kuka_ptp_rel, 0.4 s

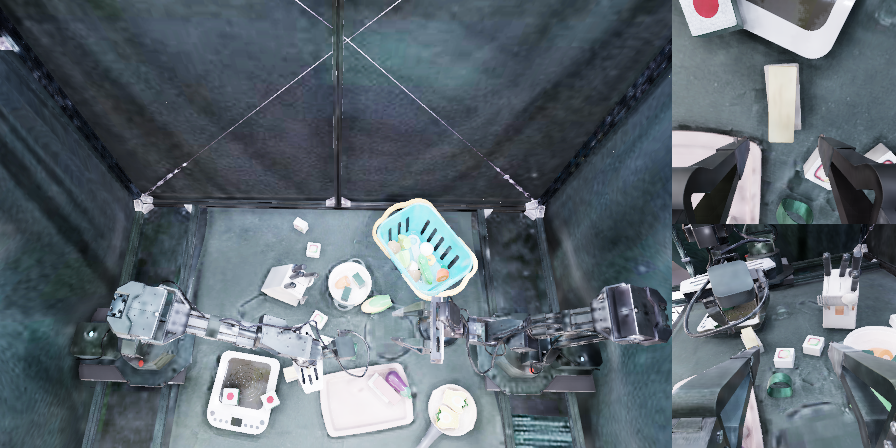R joints -5 -22 78 0 -50 7, 27 -144 180, 8 99 -12, 99 -9 -11, 52. L joints -6 17 10 -1 65 -23, -49 72 82, 0 2 -100, 96 27 1, 52. Camera -228 -11 1269, 43 1 -90, 2 -100 0

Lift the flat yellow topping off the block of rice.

R: PTP_REL {A1 5.00, A2 9.77, A3 -1.11, A4 -0.08, A5 -9.17, A6 -2.71}
L: PTP_REL {A1 0.05, A2 -0.06, A3 0.16, A4 0.00, A5 -0.11, A6 0.05}
